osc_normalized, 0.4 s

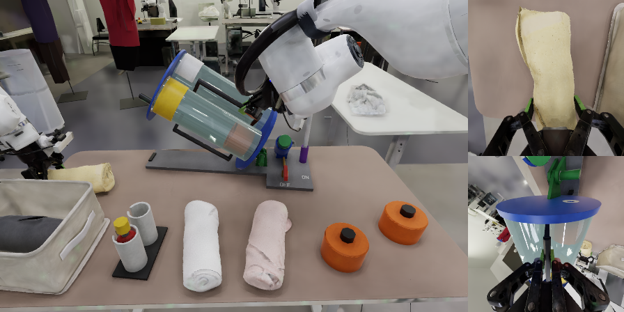R 617 -67 249, 56 59 -59, -83 36 -43, 15. L 543 524 36, 3 -25 -97, -99 -12 0, 86. Camera -94 -39 568, 82 1 -57, 0 -100 -2

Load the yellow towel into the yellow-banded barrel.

[0.000, 0.000, 0.000, 0.000, 0.000, 0.000, 1.00, 0.000, -0.001, -0.006, 0.000, -0.008, -0.004, 0.00]
